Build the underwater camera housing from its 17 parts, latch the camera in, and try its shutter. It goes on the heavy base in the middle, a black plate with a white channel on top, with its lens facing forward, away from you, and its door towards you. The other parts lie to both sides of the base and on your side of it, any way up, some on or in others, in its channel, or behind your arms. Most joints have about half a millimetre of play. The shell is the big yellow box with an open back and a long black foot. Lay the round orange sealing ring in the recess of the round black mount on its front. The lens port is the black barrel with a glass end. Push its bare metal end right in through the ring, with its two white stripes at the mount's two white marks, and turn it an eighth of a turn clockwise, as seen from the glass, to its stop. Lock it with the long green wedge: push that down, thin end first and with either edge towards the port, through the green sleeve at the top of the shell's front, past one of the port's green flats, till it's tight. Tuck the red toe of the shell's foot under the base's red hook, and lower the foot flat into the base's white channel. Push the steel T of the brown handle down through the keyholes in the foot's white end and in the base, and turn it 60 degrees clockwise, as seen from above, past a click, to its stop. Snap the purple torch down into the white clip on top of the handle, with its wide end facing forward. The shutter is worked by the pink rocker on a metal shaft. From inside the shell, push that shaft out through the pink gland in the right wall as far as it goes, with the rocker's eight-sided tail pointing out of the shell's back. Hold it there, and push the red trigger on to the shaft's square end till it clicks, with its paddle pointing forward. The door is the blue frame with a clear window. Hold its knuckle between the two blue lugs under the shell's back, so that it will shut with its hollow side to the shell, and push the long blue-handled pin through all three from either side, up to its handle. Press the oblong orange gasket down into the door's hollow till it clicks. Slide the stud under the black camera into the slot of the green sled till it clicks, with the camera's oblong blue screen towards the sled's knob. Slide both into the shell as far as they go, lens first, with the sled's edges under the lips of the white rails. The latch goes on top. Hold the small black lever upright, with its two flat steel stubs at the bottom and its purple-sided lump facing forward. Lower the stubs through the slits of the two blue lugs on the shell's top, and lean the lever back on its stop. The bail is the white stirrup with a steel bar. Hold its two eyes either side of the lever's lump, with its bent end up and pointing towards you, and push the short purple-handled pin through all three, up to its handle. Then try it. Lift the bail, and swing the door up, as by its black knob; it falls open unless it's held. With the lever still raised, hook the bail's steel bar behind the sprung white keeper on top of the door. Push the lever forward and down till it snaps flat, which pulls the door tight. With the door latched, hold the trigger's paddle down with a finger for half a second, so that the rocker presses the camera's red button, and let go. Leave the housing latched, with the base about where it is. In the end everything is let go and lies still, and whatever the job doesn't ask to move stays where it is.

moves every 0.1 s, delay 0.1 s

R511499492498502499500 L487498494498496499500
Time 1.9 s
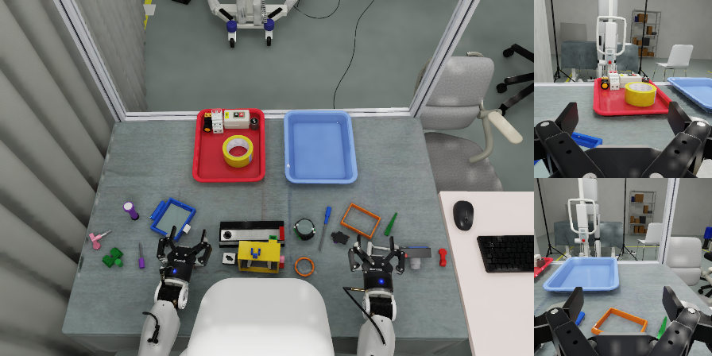C560 R579776361508503600600497492088e556771244 L446783371516501599401505515089e427771253

R522497484495504499500 L474496488496493497500
R535495475492507498500 L460494480494489495500
R523496483495505499500e515495484 L472496485496493497500e491497484
R526496480495505499500e519493482 L470495483495492498500
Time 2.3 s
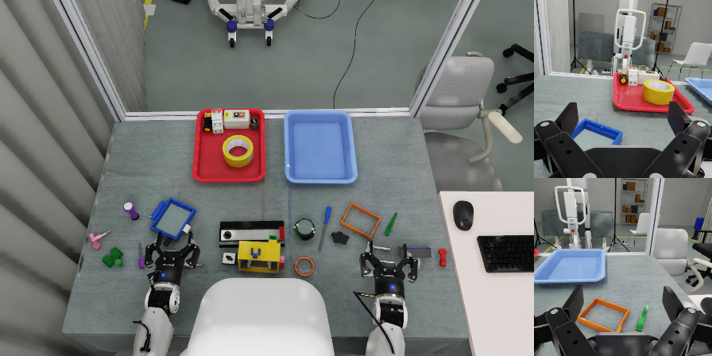C560 R588775354515511598599496485088e559769239 L435781367505507600401511504089e426770248

R535495472490507498500 L458492477493488496500
R544493466488510497500 L450491473492487495500
R543491467488510497500 L450492472492487495500
R543491467487510497500 L450490471492487495500
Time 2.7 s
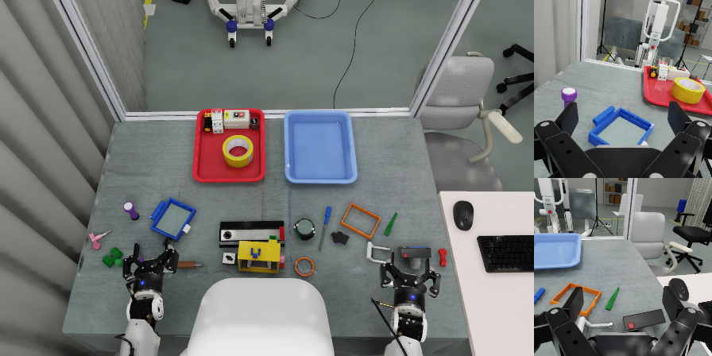C560 R603773343526525593596491475088e565767232 L418778358489517598402517486089e422768240

R543490467486511497500 L451490470492487495500
R543490467485512496500 L451489471493487495500
R534490475488510496500 L452489470492487495500
R525492482491508496500 L452488470492487496500
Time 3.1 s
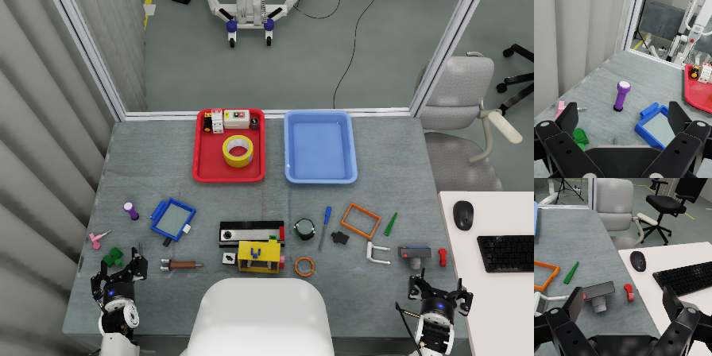C560 R620770329542542580591481462088e572763227 L397774346473531591409522465089e418765233

R512496491495505498500 L452487470493487496500
R503498498 L453487469493487496500
R500499500 L463489475494490497500
L473491482496493498500
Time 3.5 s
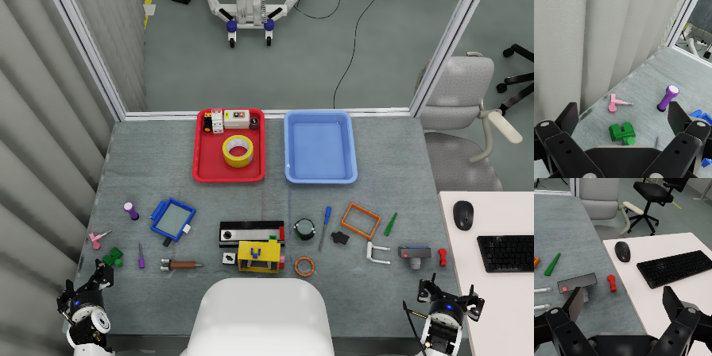C560 R625768325548546575588477458088e574762227 L378770334459543580419523446089e413762229

L486495491498496499500
L496498498
hold
hold
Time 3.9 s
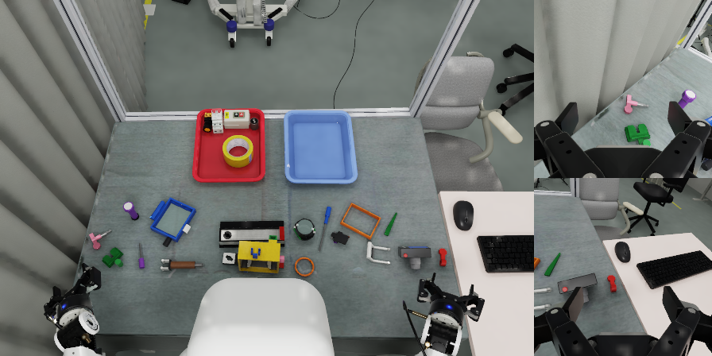C560 R624768325548546575588477458088e574762227 L372769331455546577422522441089e411761228

hold
R486501506498496497460
R472502511496493494460
R454505517494489493460
R444506520493487491464
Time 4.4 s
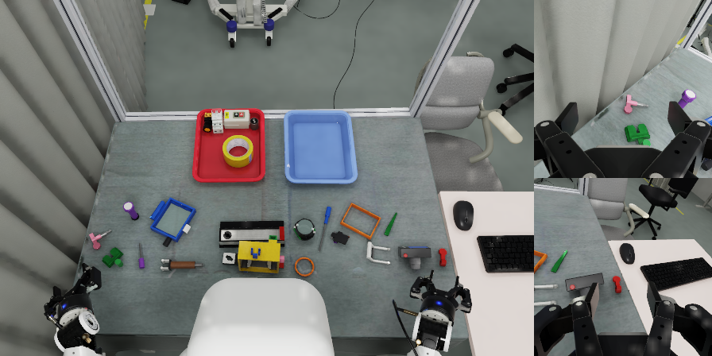C560 R617769328546547576589469466052e574763228 L372769331455546577422522441089e411761228

R440506521494485491476
R439506520494485491489
R439507518495485490500
R438506517497484490500
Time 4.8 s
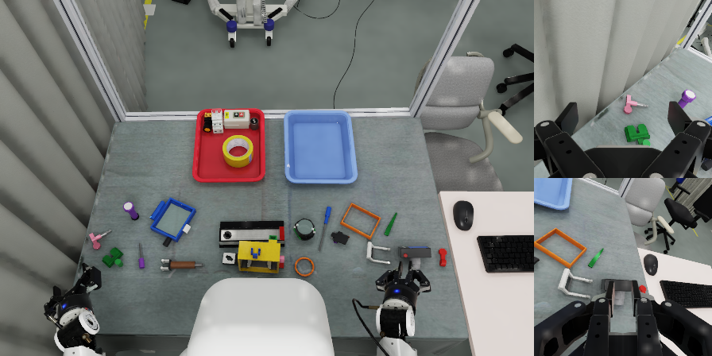C560 R593771337537548579587453488022e571765232 L372768331455546577422522441089e411761228

R438507514497483490500
R437507513497482490500
R437507511498482489500
R438508509500482489500
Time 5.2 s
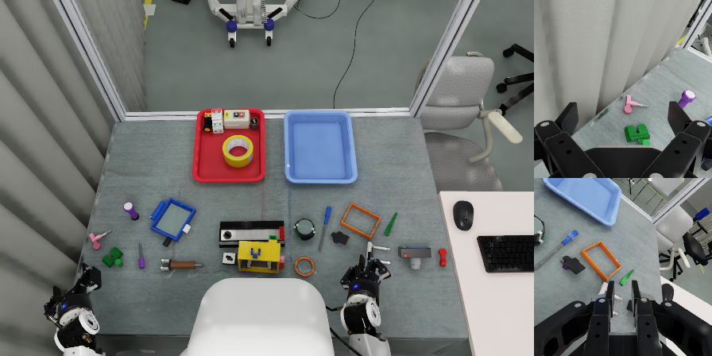C560 R568773343525547585578439511022e568767236 L372768331455546577422522441089e411761228

R436509507501481489500
R436510505502480488500
R437510502504479489500
R437511498505479489500
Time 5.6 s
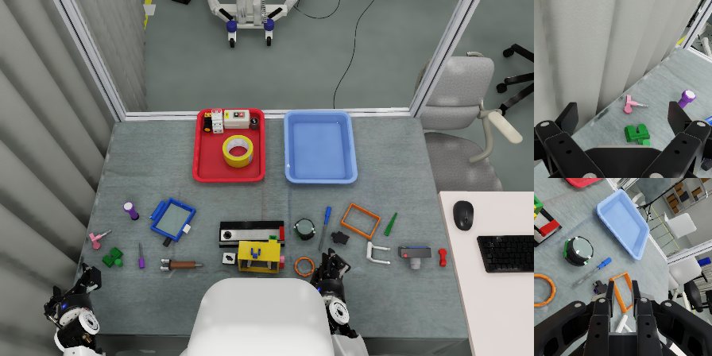C560 R542776347508541591560425528022e565768240 L372768331455546577422522441089e411761228

R438514495507478488500
R439516495509478487500
R441520496512479486500
R441522497514479487500
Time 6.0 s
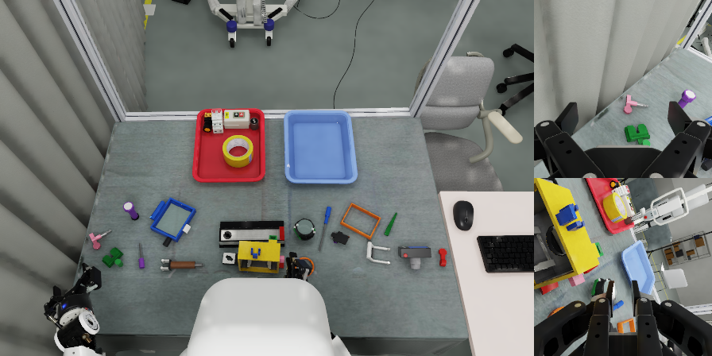C560 R516782346485529594535412533022e565769244 L372768331455546577422522441089e411761228

R444526497517480486500
R446528498520481485500
R459524500516485488500e494501536
R473516503512489491500e498498536
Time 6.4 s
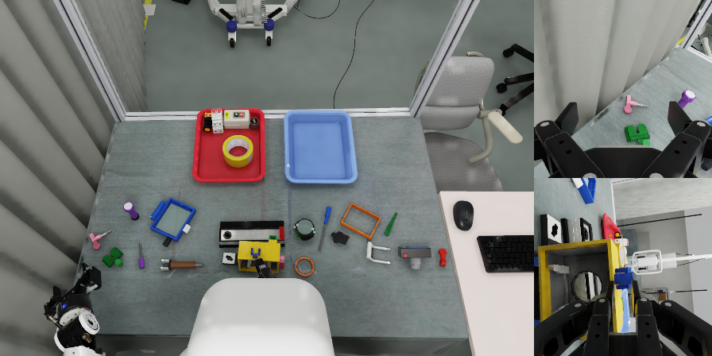C560 R494792345463510593508401514022e562770253 L372768331455546577422522441089e411761228

R488507504507494494500
R497503502
hold
hold
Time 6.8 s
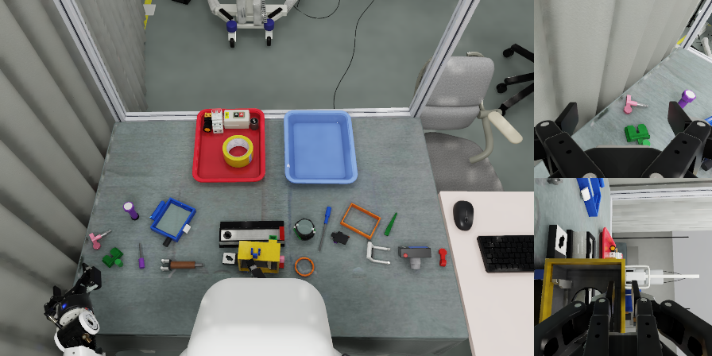C560 R489795346457505590500400506022e561770261 L372768331455546577422522441089e411761228

R495501507
R490502515500500501500
R489500517
R492500515e497495526
R495500510e503494527
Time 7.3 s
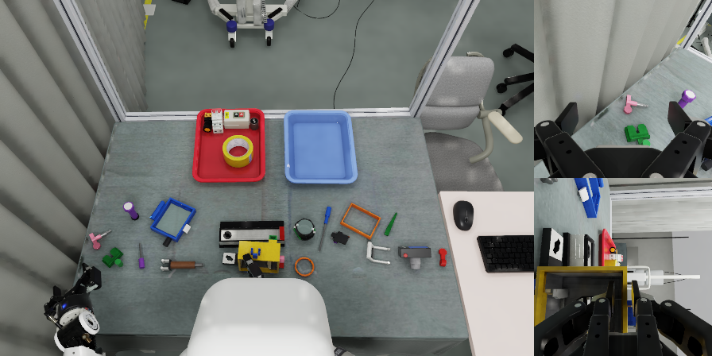C560 R486795351458505590502400506022e558770265 L372768331455546577422522441089e411761228

R496499508
R499501504501499499478
R499500501500499500478
R499500499500500500489
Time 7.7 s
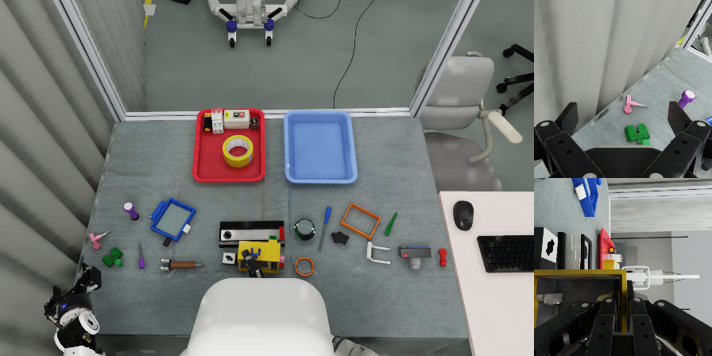C560 R486795354457504590501400505009e559768271 L372768331455546577422522441089e411761228

R499501499500500500493
R499501499500500500493
R499501499499500500493
hold
hold
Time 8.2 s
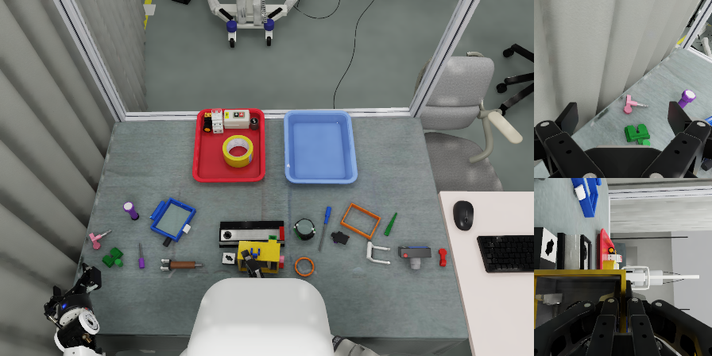C560 R485795354457504590501400505007e558768271 L372768331455546577422522441089e411761228

hold
hold
R500493500 L513497506501507497460
R500484500 L527494512502513493460
R502467501 L540490515503518490472
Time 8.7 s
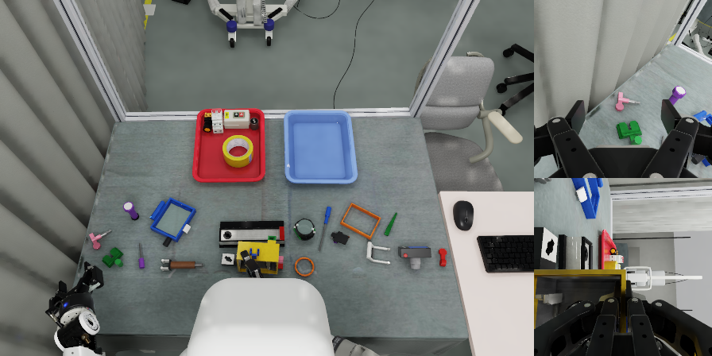C560 R485794354457506590501400507007e560768272 L377768333463547580419526447068e410761229

R502456502e521491516 L549488519504521488491
R503455501506488501493e536483526 L552485520503522487500
R503459500511475500493 L553485519502521487500
R511463501511473498493 L553483519503520487500
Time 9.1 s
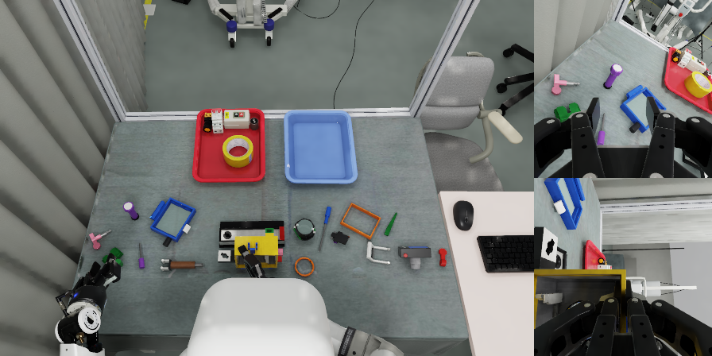C560 R484779352446503584501400504007e570763277 L398763340498548588414544475050e408760232

R510461499511473498493 L554483519502521486500
R510458498511474498493 L553482517502521486500
R510457497511474498493 L552481516502520486500
R512456495511474498493 L553481515501520486500
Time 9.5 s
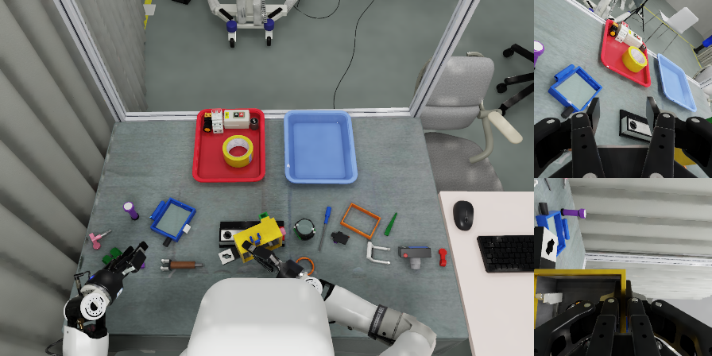C560 R487765349416496554499400491007e585752286 L421757346535542583421562502050e406762243

R512456495511474497493 L554480515500520486500
R512456494511474497493 L554479514500520485500
R513456494511475497493 L554478513500520485500
R514456494511476498493 L554477512499521485500
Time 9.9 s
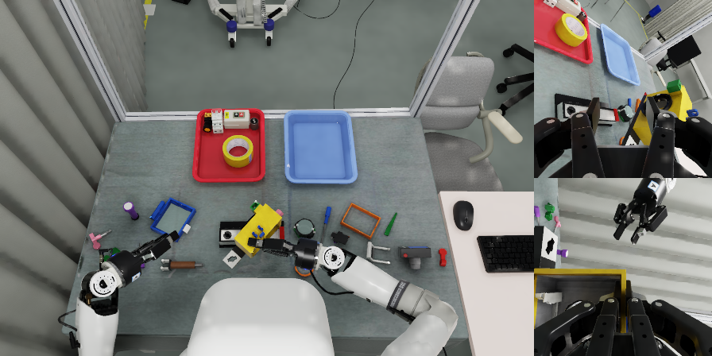C560 R491749345401495516501402479007e593738295 L445749351566533567440577522050e407763258

R513456493511477498493 L555476511498522485500
R511463495510482498493 L554474510497523486500
R509470498508487499493 L554473508497525487500
R505483501504494500493e498495505 L548473506496528489500
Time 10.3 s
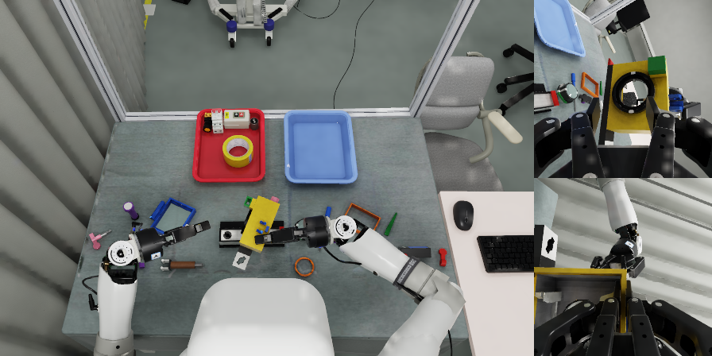C560 R496735340401499483506405469007e594729302 L467740354590519539467588533050e413763277

R501491503e499501501 L543473505495531491500
R500497501 L531478505496524494500
R500497501 L522483503497517497500e500477533
R500496501 L511492501499509498500e493485516
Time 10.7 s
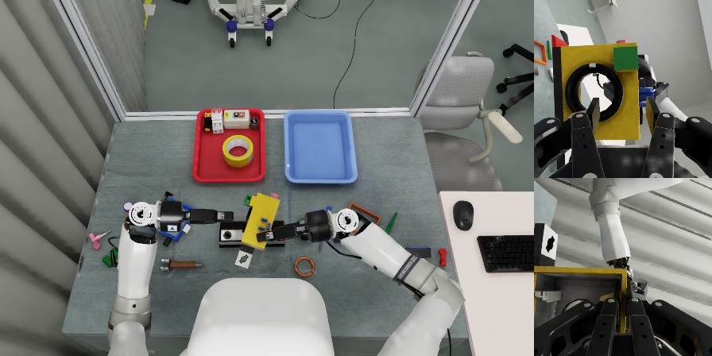C560 R496733340402500480507406467007e594728303 L483732354600510500491594534050e420756296

R500497501 L500498503
R500497501
R500497500
R500498500
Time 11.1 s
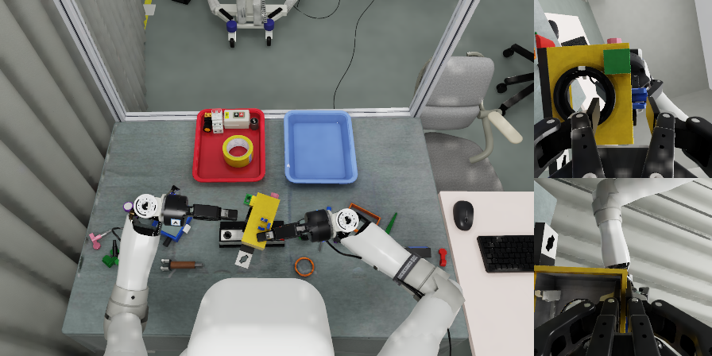C560 R496733341402500481507406467007e594728303 L485730355599509495493594534050e419753299

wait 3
L502503500497500499500
L504506499494499498500
L513506498495499498500
L520504498e500500500
L522502498e499497503
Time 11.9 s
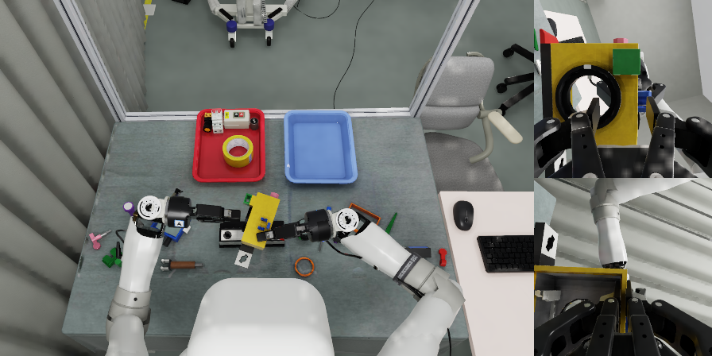C560 R496732341402500480507406466007e594727303 L488732355600507496495596529050e420754298

L517502498
L514500498
L512500499
L507499499500501500460
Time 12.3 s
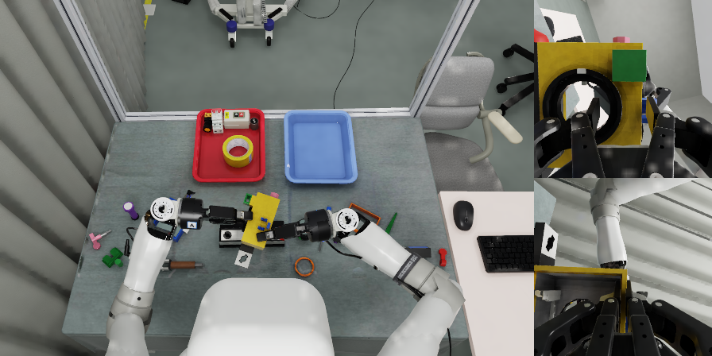C560 R496732341402500481507406466007e594727303 L494733354600507496494596529050e420754299

L503499499500501500460
L501500500500500500463
L501500500500500500467
L501500500500500500467
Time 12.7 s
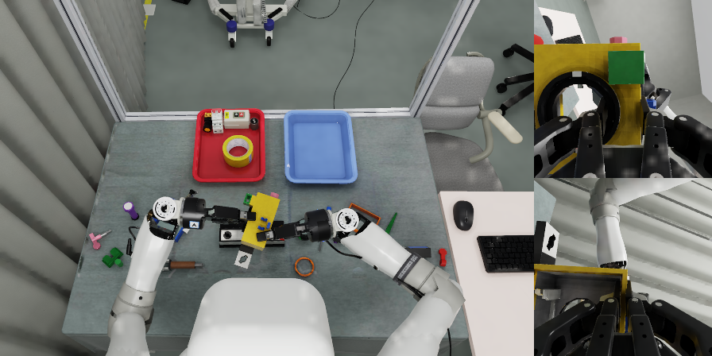C560 R496732341402499481507406466008e594727303 L495732354600507496495596529035e421754300

L501500500500500500467
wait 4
R500500500500500500514
R500500500500500500510
R500501500500500500507
R500502500
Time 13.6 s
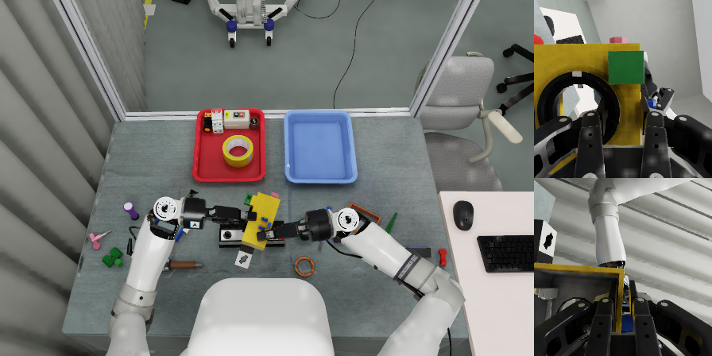C560 R496732341402499481508406466017e594727303 L496733354600507496494596529035e421754300

R500502500
R500502500
R507502501
R514502503
R524501506
R529501507
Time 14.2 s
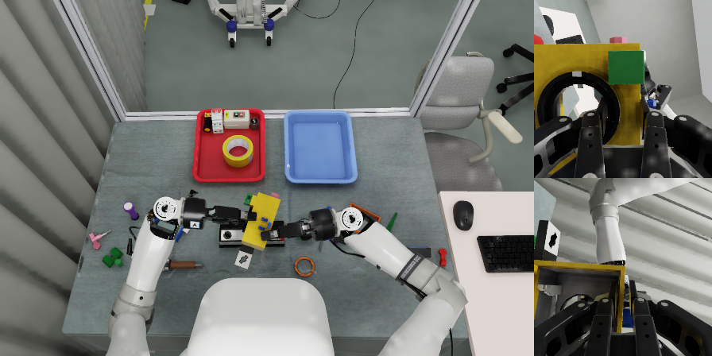C560 R500732341402499480508406466017e595727302 L496733354600507496494596529035e421754300

R519501505
R506501502
hold
hold
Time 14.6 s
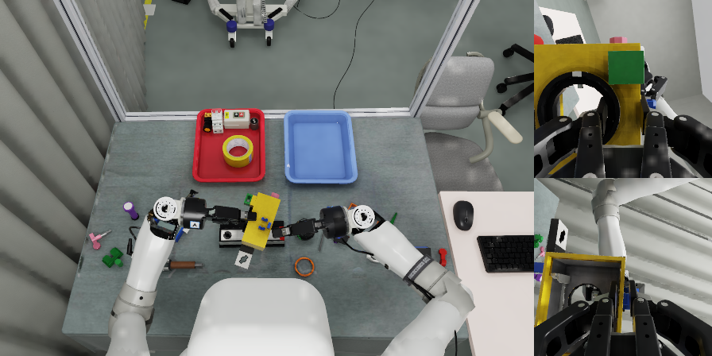C560 R506732343402499481507406466017e598726300 L496733354600507496494596529035e421754300

R510504501494504505500
R520507502489508510500
R531515502483513514500
R538517503479517518500
R541520502477517518500 L500513495506503506490
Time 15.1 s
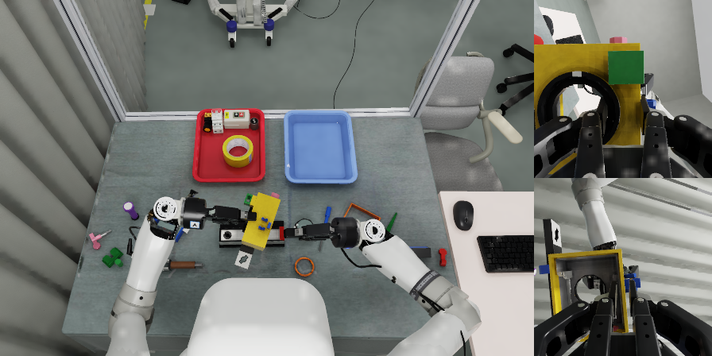C560 R515734344402479497521404481017e601731292 L496733354600507496494596529035e421753300

R541520501478517518500 L501525490511506512490
R541520501478518519500 L501538485515508518490
R541520500478518519500 L501545483519511521490e482490502
R542520499479517519500 L500549482519513522490e482489503
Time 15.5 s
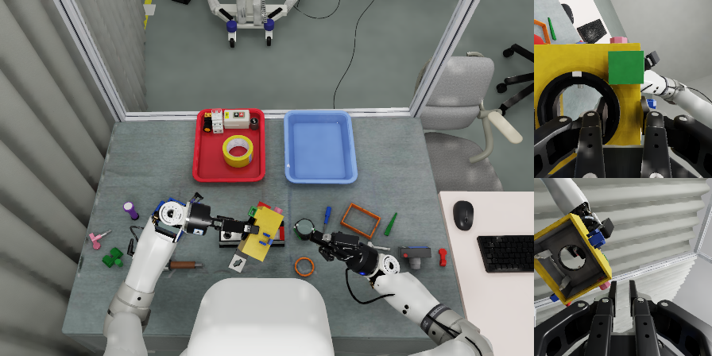C560 R533741345416455532548412502017e606737277 L497745349596527488481586548035e419752300

R543521498479517519500 L498549484520512523490
R544521498480517520500 L499547483520514522490
R544521497480517520500e500511462 L499547482519515521490
R545521496480517520500e498510462 L498547484518516520490
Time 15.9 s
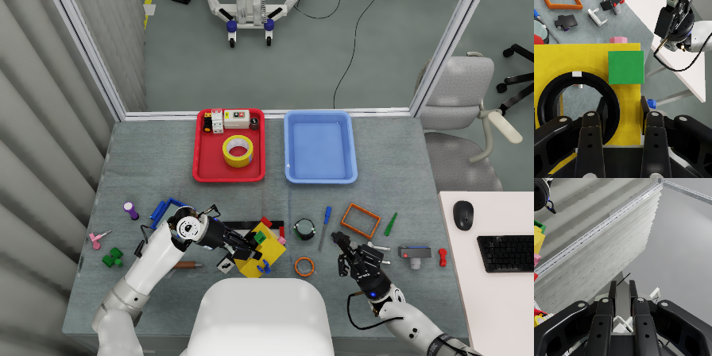C560 R552748345444448565573433509017e608740263 L497766341578560484471559575035e415750301

R546523495480517522500 L498547483518517520490e497493506
R546523495481517522500 L499546484518517520490e499493507
R546523495482517522500 L496546485518518520490
R548523494483516523500 L497546484518518520490
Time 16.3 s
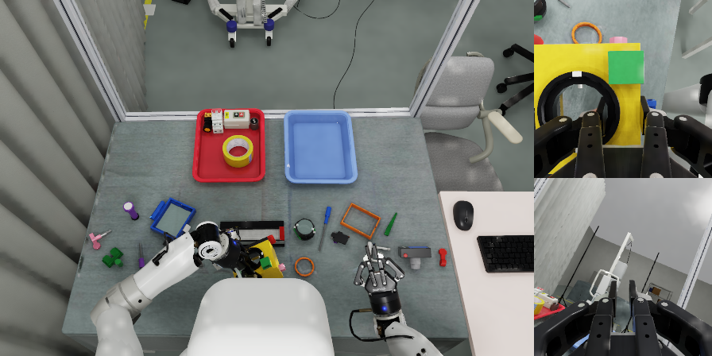C560 R572757344481457588593463502017e607742250 L496786334553584487480527594035e415749302

R549524493483516524500 L499546482517519519490
R551525492483516524500e498498473 L499536485513515515490
R551524491484516523500e498496474 L499526489509511511490
R552525488485516524500 L500513495504506506490e503496505
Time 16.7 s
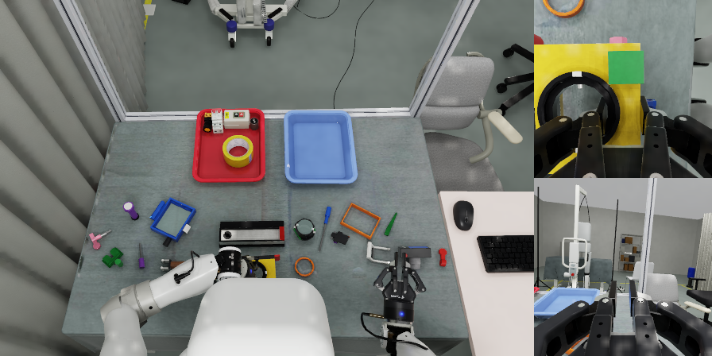C560 R594767341516480597598496482017e607741240 L494803328529596498500502600035e420751302

R551525488486515525500 L500504498e499494507
R553525487486514525500 L498499505
R553524487487514525500 L498500504
R541518489490511519500 L498501502
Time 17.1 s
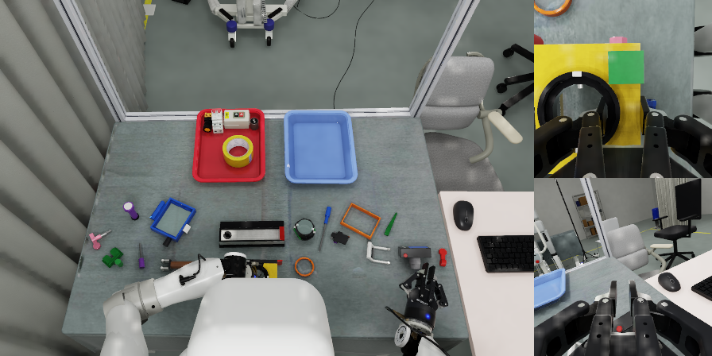C560 R617778336540511591587528458017e608737234 L495805326526596499504500600035e421750304

R530512491493507514500e501495492 L498501502
R516506495497503507500e499499494 L498501502
R505502497
R499502499
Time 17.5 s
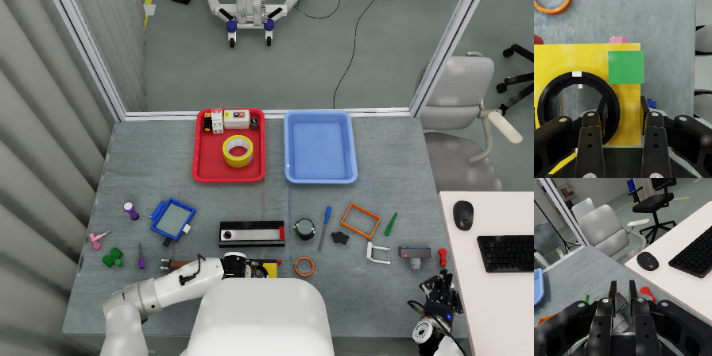C560 R627782333545526586577538449017e609735231 L495805326526597499503500600035e420750303

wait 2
L500511500501500499490
L500523500
L499518497
L501505497
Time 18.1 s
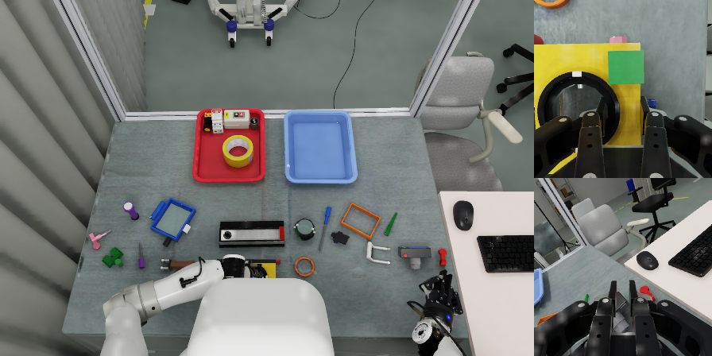C560 R627783333545526586577538448017e609735231 L494810327526596501503499600035e420751302

L503499498
L502499498
L502499498
L502500498
L502500499
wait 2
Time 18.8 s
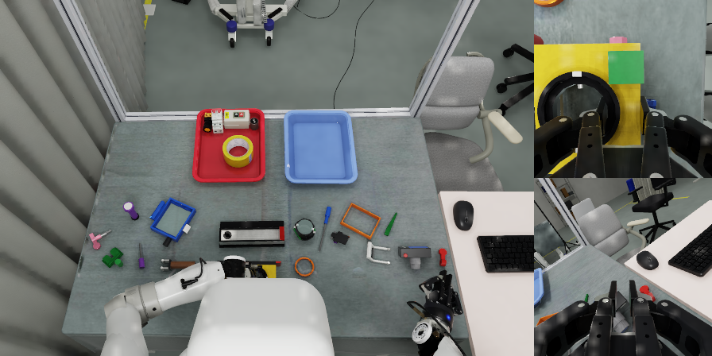C560 R627783333545526586577538448017e609735231 L494811327527596500503499600035e421751302

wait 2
L500502500
L500503500
L500504500
L500504500
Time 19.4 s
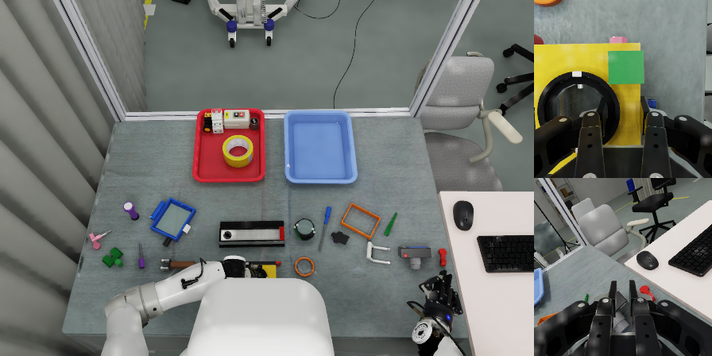C560 R627783333545526586577538448017e609735231 L494811327527596500503499600035e421752302

L500505499
L500505499
L500505499
L500505499
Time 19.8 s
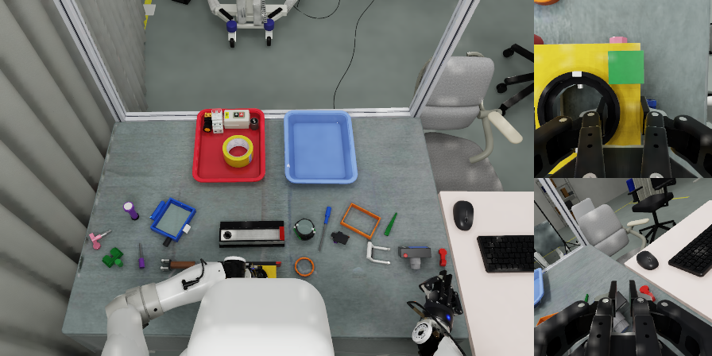C560 R627783333545526586577538448017e609735231 L495813327527596500503499600035e421752302

L500500500
L500500500
hold
hold
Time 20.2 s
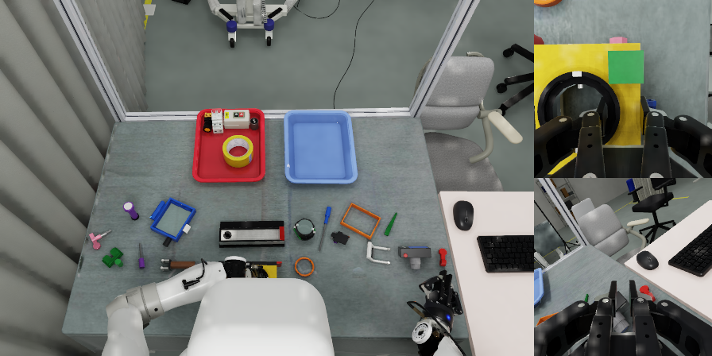C560 R627783333545526586577538448017e609735231 L495813327527596500503499600035e422752302

hold
hold
R487505505497492498540 L499501500500500500514
R473511509494485496540 L499501500500500500509
R461515513492477495540 L498496500500500500507
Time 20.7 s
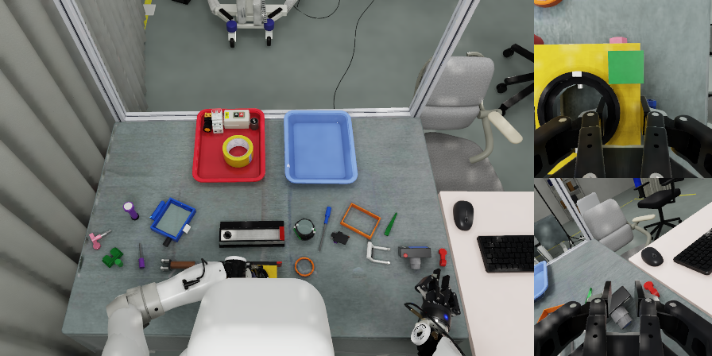C560 R623785334539528588581535453039e610734232 L495813327527596500503499600039e421752302

R451519516490471494530 L497490500
R449519515489470492518 L494483501
R448517515490470492507 L493479502
R448516515490470492500 L484481513501487492500
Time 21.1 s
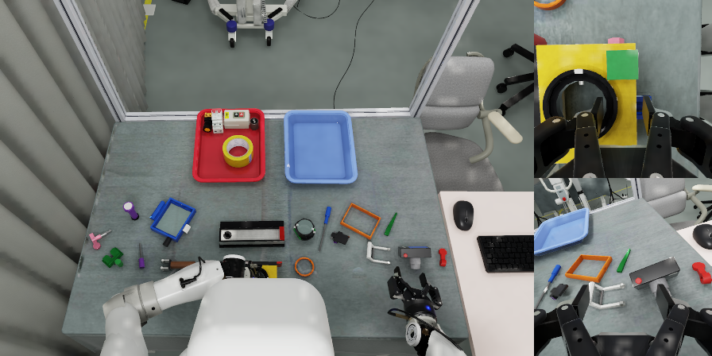C560 R602794340503540592597523487077e613732240 L494808327527596499504500600043e419751302

R449516514490470492500 L476484524501475485500
R449515513491470491500e495511526 L460491523498471484500
R448514513491471490500e492515528 L456494519497471484500
R445514512491472490500 L450497516498470485500
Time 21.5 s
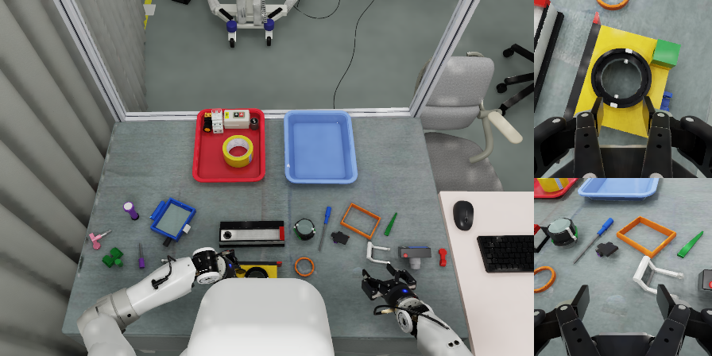C560 R579802344470557577595511529077e613734252 L484801336545588511470503595043e406749294

R445513512492471489500 L449497513498470485500
R445512511492471489500 L446497510498470486500
R445511511493472488500 L445497509499470486500
R444510510494472487500 L444498506501470486500
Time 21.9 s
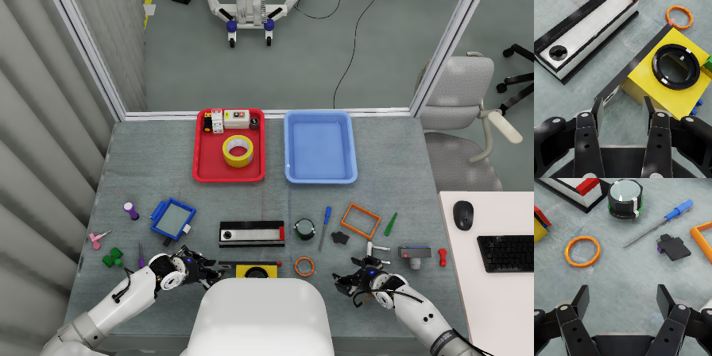C560 R557810347453573549575504566077e607740267 L464798344556576533434517573043e391746279

R443510509494472487500 L444497505502470487500
R454506508495478490500 L444497501502471488500
R466503507497484492500 L443496500503471488500
R484501504499492495500 L443496498504470488500
